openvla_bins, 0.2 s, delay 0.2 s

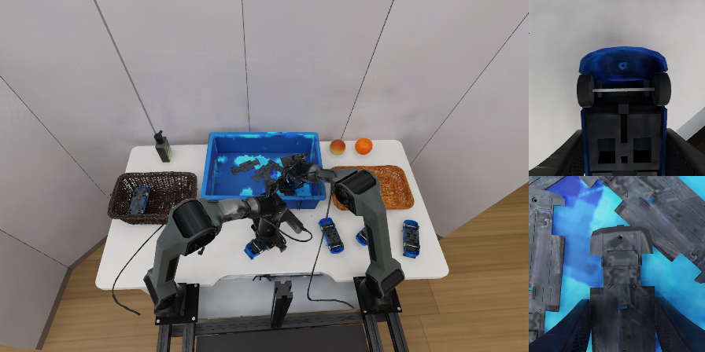R 92 42 1171, -10 26 96, 95 -25 17, 44. L 1 219 986, -11 64 76, 64 63 -44, 49. Camera 1018, 0 -55 -84

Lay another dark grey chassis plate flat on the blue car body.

129 128 124 128 127 127 86 127 136 139 127 128 129 100
